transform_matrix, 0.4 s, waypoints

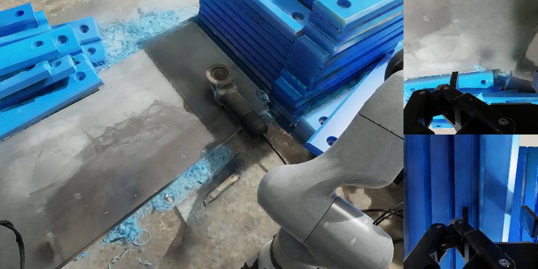R 191 -723 88, 96 29 -1, 1 1 100, 65. L 343 316 365, 46 -1 -89, 3 100 1, 88. Camera -86 37 937, 48 -29 -83, -52 -86 0
right matrix: -0.289 0.008 0.957 0.191 0.957 0.006 0.289 -0.723 -0.003 1.000 -0.009 0.088; gripper: 0.065
left matrix: -0.886 0.029 0.463 0.343 0.030 1.000 -0.006 0.316 -0.463 0.009 -0.886 0.365; gripper: 0.088

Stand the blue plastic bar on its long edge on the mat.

right matrix: -0.285 0.001 0.958 0.202 0.958 0.001 0.285 -0.764 -0.001 1.000 -0.002 0.088
